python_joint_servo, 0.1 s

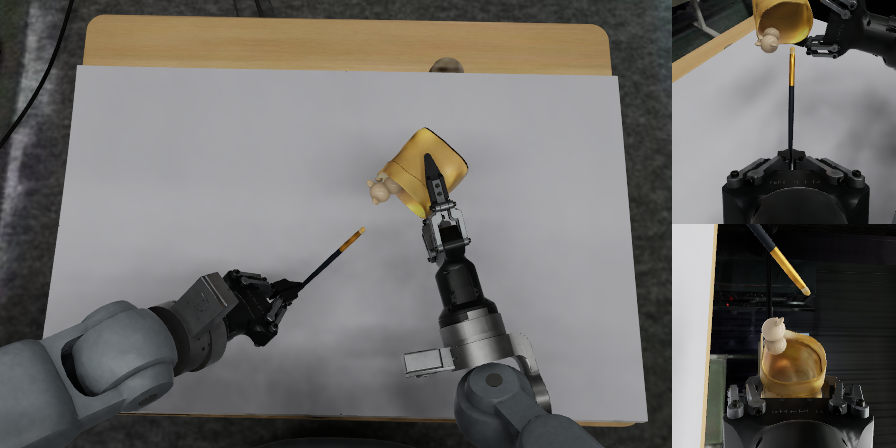R joints -75 65 -13 79 -65 -20 41, 464 -97 167, 96 28 10, -10 0 99, 66. L joints 62 -37 28 -111 -36 27 -6, 332 55 93, 42 -53 -74, -79 -61 -2, 4. Camera 98 3 1115, 30 1 -96, 2 -100 0
right.servo_j([-1.304, 1.140, -0.230, 1.379, -1.135, -0.347, 0.710])
right.gripper.move(0.066)
left.servo_j([1.089, -0.642, 0.491, -1.937, -0.632, 0.469, -0.101])
left.gripper.move(0.004)

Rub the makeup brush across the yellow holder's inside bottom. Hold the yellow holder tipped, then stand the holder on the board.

right.servo_j([-1.266, 1.130, -0.251, 1.336, -1.232, -0.409, 0.740])
right.gripper.move(0.026)
left.servo_j([1.112, -0.751, 0.459, -2.009, -0.744, 0.688, -0.315])
left.gripper.move(0.000)
